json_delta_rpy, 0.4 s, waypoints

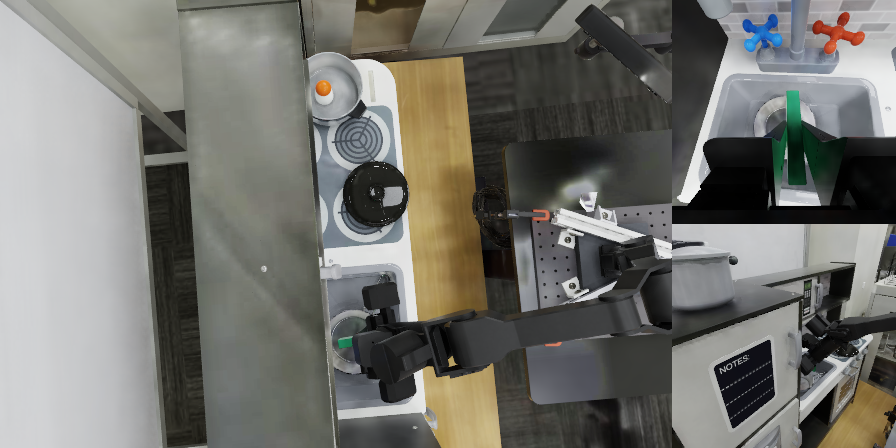R 512 105 111, 57 10 -81, 11 -99 -5, 12. Camera 551 -48 1002, 0 -6 -100, -100 7 0

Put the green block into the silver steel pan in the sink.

{"arm": {"position": {"x": 0.2, "y": 9.8, "z": -3.3}, "rotation": {"roll": 0.0, "pitch": 0.3, "yaw": 0.3}, "grip": 0.00}}
